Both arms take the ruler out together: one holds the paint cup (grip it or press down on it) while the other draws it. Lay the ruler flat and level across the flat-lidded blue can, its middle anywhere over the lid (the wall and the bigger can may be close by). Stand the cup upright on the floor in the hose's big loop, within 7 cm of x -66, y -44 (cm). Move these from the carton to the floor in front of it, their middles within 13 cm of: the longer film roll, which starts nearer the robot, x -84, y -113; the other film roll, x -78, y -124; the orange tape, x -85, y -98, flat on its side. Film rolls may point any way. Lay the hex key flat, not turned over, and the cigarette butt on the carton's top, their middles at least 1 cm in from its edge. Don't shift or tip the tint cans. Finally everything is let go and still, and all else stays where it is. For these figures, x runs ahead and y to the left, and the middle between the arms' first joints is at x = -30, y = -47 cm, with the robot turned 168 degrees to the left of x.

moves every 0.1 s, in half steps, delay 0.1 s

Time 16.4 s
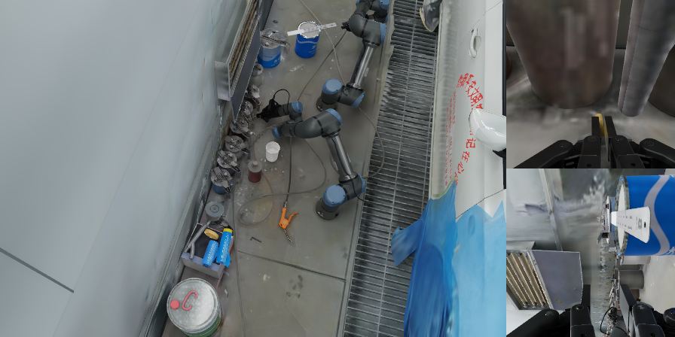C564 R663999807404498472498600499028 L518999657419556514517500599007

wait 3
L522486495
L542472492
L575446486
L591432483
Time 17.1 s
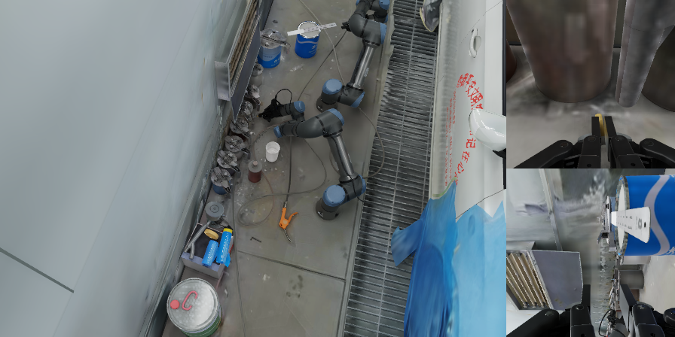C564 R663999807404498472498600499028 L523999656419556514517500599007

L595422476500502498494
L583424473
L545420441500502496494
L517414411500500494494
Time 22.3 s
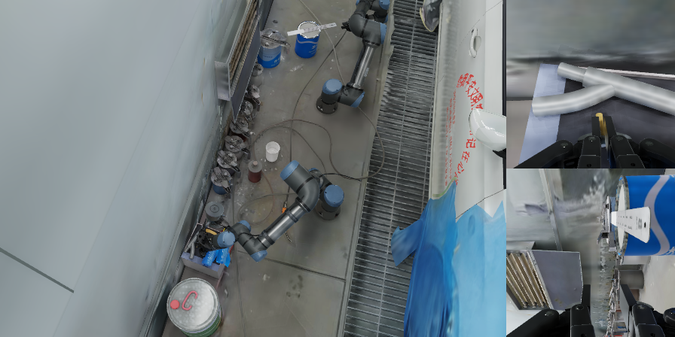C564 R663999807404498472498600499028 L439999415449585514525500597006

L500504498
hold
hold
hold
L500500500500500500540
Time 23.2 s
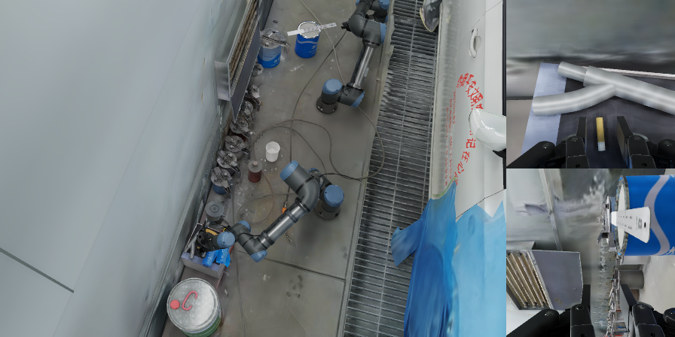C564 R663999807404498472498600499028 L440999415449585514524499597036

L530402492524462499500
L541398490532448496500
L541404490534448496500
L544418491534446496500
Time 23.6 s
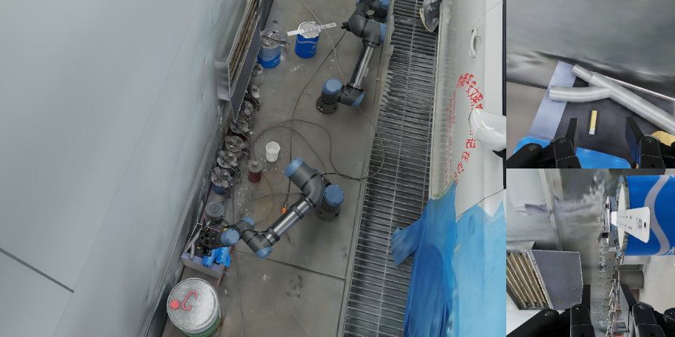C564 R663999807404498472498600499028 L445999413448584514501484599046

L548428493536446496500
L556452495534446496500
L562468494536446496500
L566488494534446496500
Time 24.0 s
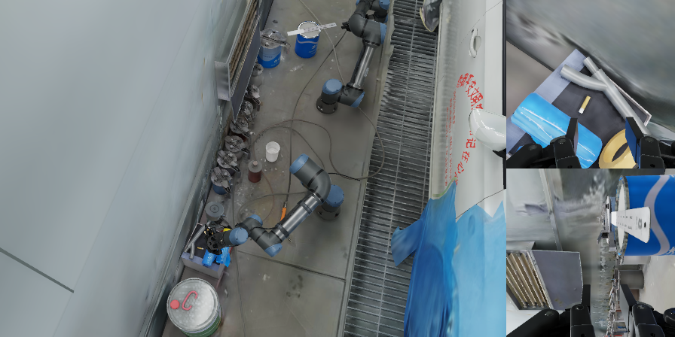C564 R663999807404498472498600499028 L454999412445582514468464588046

L568494494536446496500
L572510494534446496500
L574516496534446496500
L576528495534446496500
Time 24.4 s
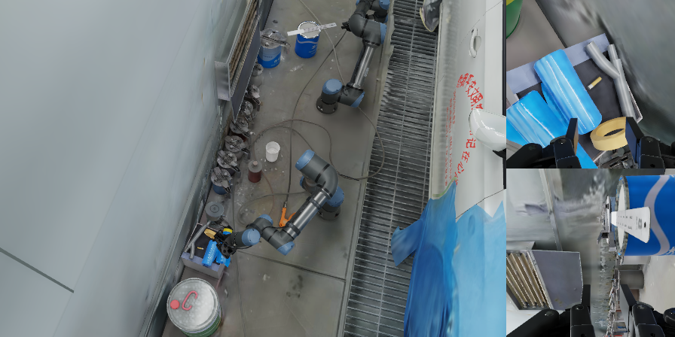C564 R663999807404498472498600499028 L466999410443581513441449562046

L578532495534446496500
L572536496532450498500
L566532498528456498500
L548524499520468499500
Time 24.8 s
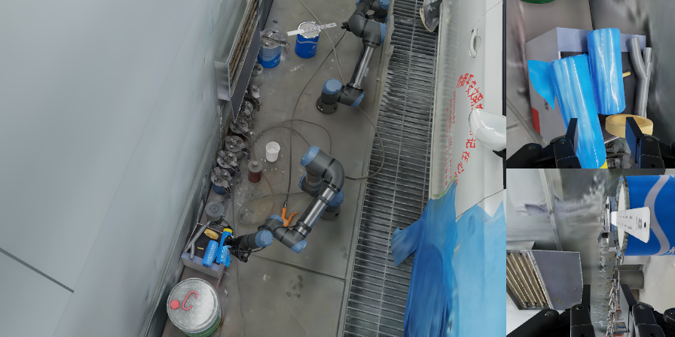C564 R663999807404498472498600499028 L479999409441580511425441528046

L536516500514476497500
L516508499506488500500
L508502500
hold
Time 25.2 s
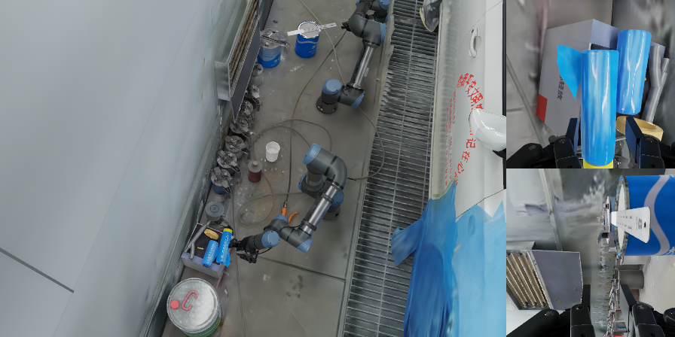C564 R663999807404498472498600499028 L485999409441580509421440513046

L500496502
L500496502
L500496502
hold
hold
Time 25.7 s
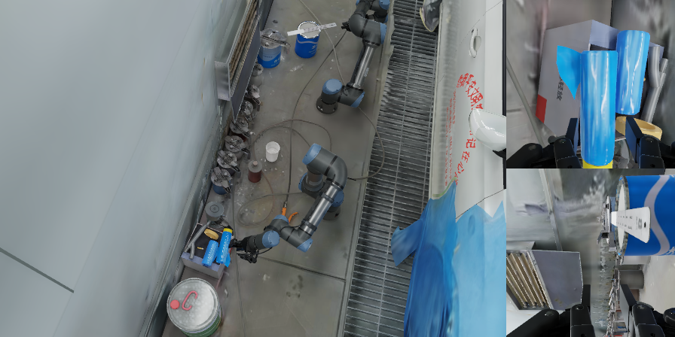C564 R663999807404498472498600499028 L485999409440580509421440513046

hold
hold
L490516505502502500521
L478530505500502500521
L461554510500502500520
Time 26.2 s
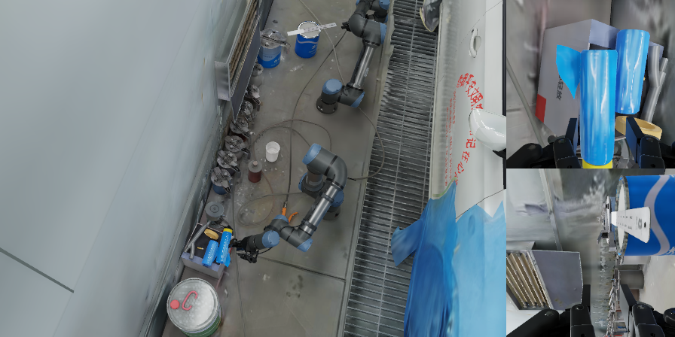C564 R663999807404498472498600499028 L484999409440580510421440513053

L451568511500500500508
L447576513
L449574511500502498500
L460558508
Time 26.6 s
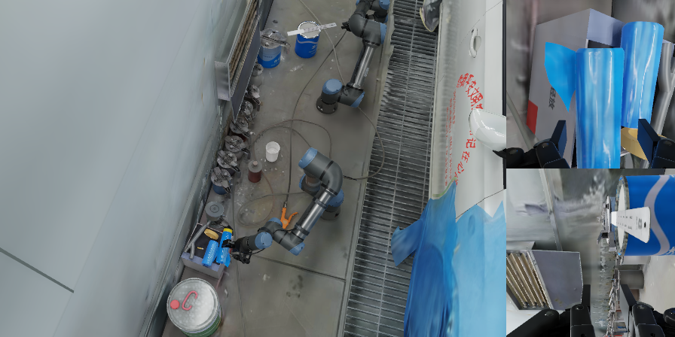C564 R663999807404498472498600499028 L476999411440579510422439513067

L470544506
L486520501
L494510498
hold
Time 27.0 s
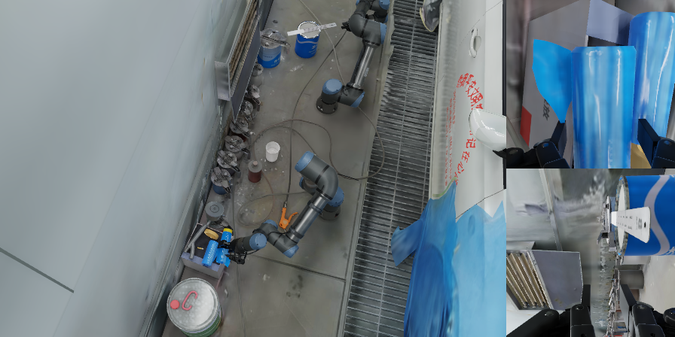C564 R663999807404498472498600499028 L471999413441580511421440514067

hold
L500502498500500500460
L500500498500500500460
L500500498500500500460
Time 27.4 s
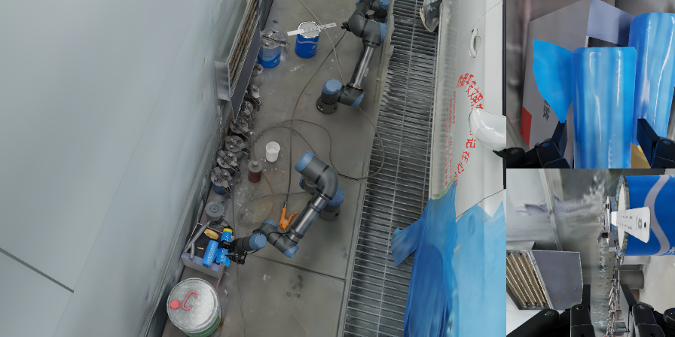C564 R663999807404498472498600499028 L471999412441580511421440514060

L500502498502500500460
L500500500500500500460
L500500500500500500460
hold
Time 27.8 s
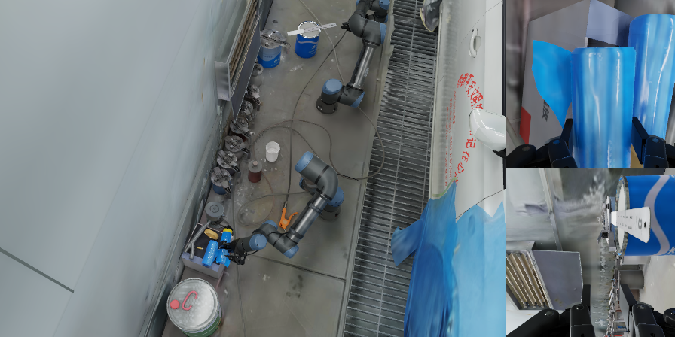C564 R663999807404498472498600499028 L471999412441580511421440514054

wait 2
L516484497
L532466494
L561464480497502490490
L576474469495504480490
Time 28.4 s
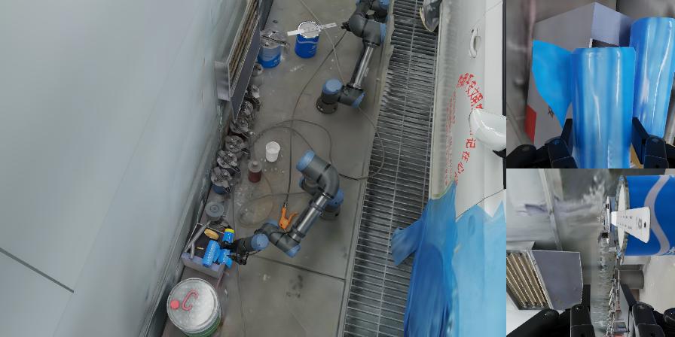C564 R663999807404498472498600499028 L475999411442580511421441514054

L593522454492506466490
L597558452490506459490
L597600452489508455490
L593612452489508453490
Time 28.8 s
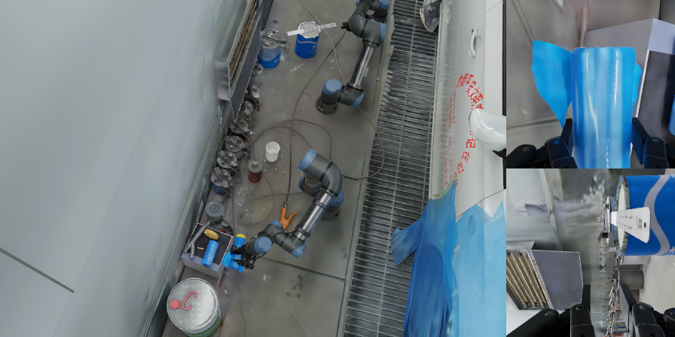C564 R663999807404498472498600499028 L491999404460591508411459520054

L588622457489508455490
L584622459489508455490
L570620468490506463490
L560618470492506466490
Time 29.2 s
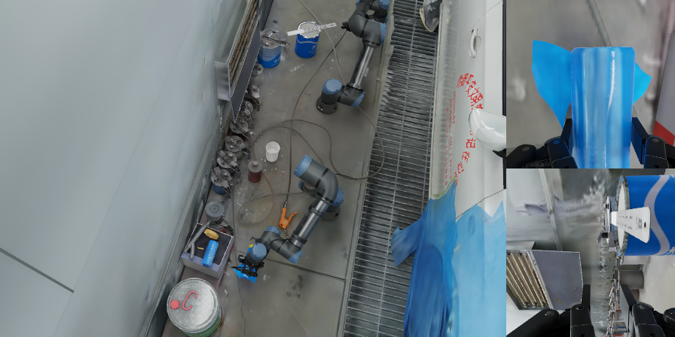C564 R663999807404498472498600499028 L507999396488599503404488526054

L535600484495504480490
L515584491499502490490
L500556500
L498540502
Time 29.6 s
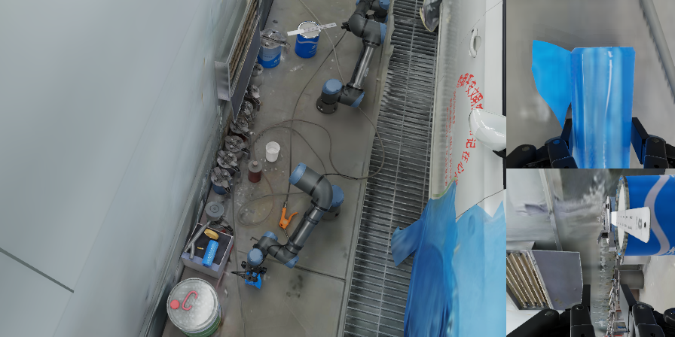C564 R663999807404498472498600499028 L514999393500600500404500528054

L498518500
L498508500
hold
hold
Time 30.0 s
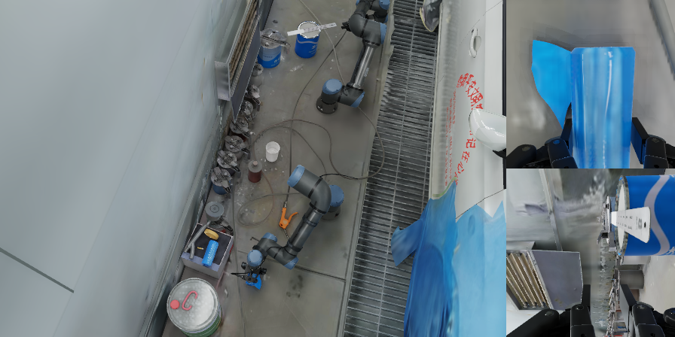C564 R663999807404498472498600499028 L514999393501600501404500528054

hold
L498500500500500502516
L500500500500500500516
L500476500500500500516
L500450500500500500511
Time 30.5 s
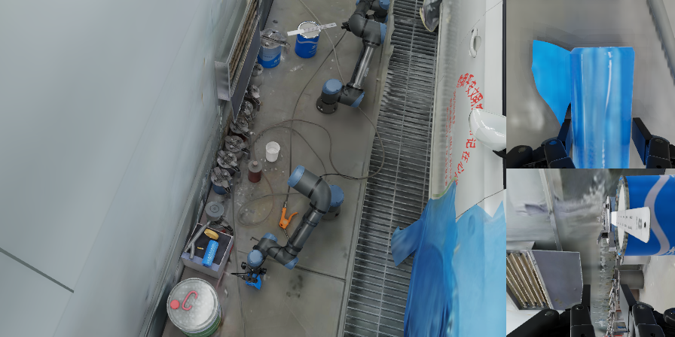C564 R663999807404498472498600499028 L514999393500600501404500528064

L488404503
L478378505
L460352508
L452350509
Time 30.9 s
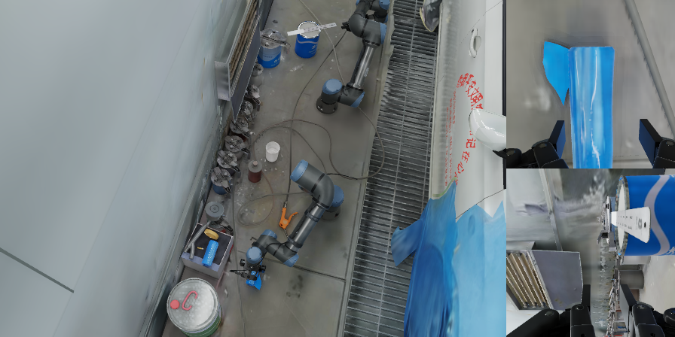C564 R663999807404498472498600499028 L511999393500600501404500528070

L445346511
L447348511
L437352514
L427358516
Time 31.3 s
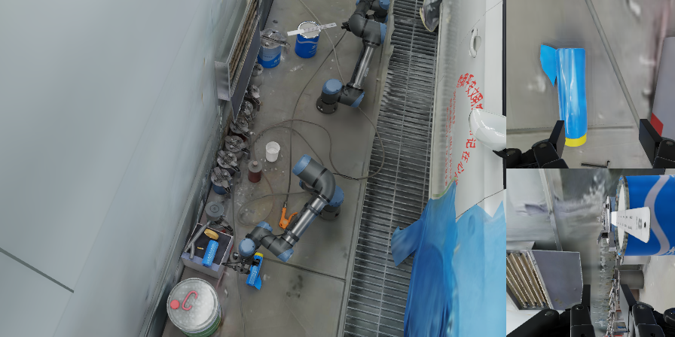C564 R663999807404498472498600499028 L502999395500600501404500528070

L403378522
L389396527
L368430532
L358452535
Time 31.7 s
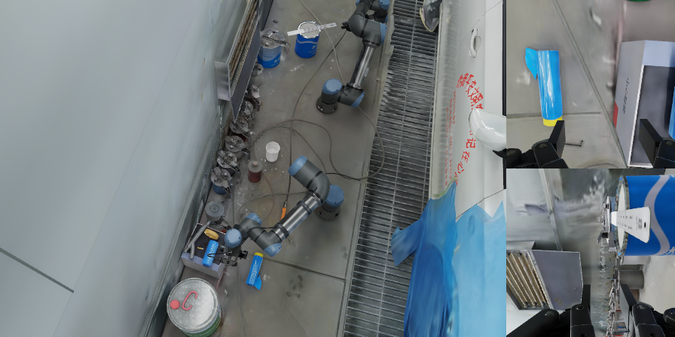C564 R663999807404498472498600499028 L484999399500600500404500528070

L362486534
L376500529
L409512523
L433510516
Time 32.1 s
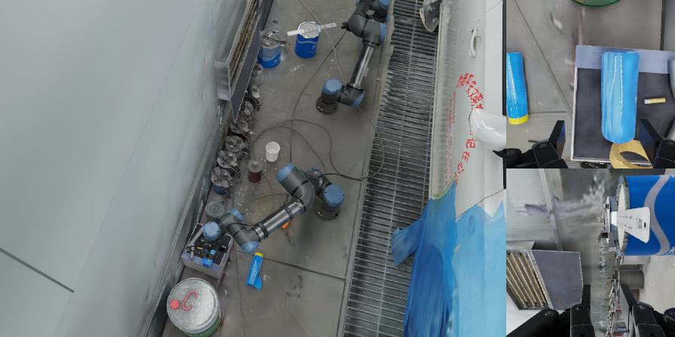C564 R663999807404498472498600499028 L461999404500600500404500528070

L470508508
L488504503
hold
hold
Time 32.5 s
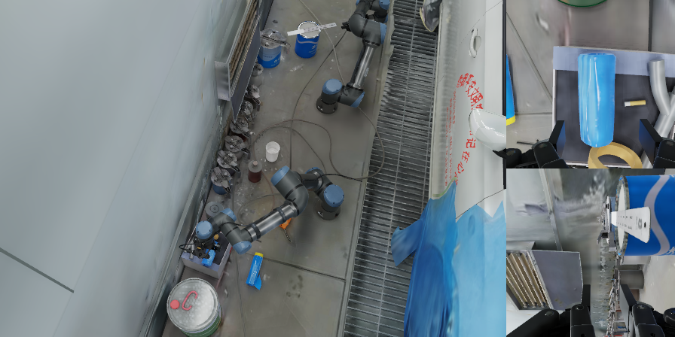C564 R663999807404498472498600499028 L455999406500600501404500528070

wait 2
L500516500
L500534500
L500564500
L502578500
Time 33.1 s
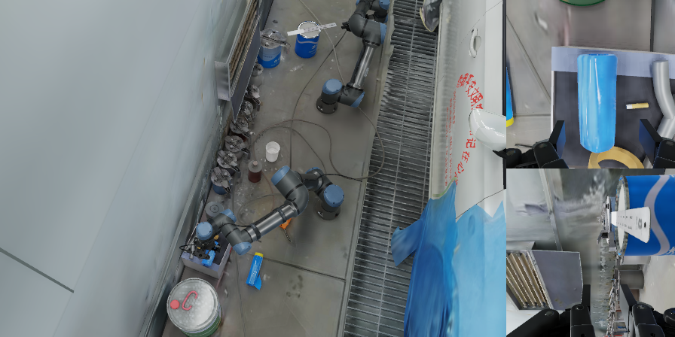C564 R663999807404498472498600499028 L455999406500600501404500528070

L502588500
L502584498
L500564498
L500546500
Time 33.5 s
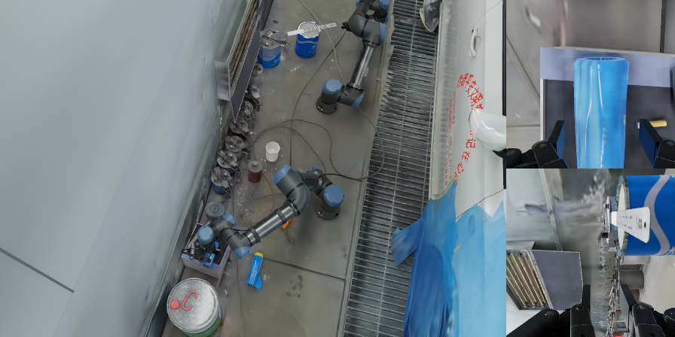C564 R663999807404498472498600499028 L455999406500600501404500528070

L500522500
L500512500
hold
hold
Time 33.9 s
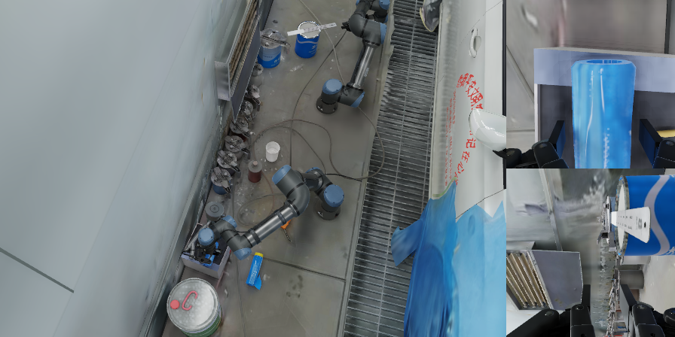C564 R663999807404498472498600499028 L455999405500600500404500528070

L500502500500500500460
L500502500500500500460
L500502500500500500460
L500500500500500500460
